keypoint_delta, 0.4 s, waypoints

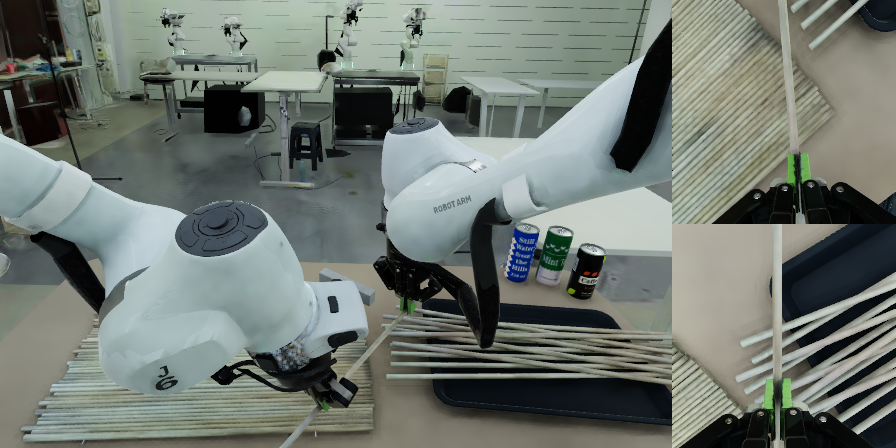R 141 471 619, 10 98 14, 81 0 -58, 6. L -8 470 407, 23 92 31, 81 0 -59, 6. Camera 554, 1 45 89, 100 -2 0

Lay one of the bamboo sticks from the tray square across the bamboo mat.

R365501527486500493483499515 L473499477464500527467500505
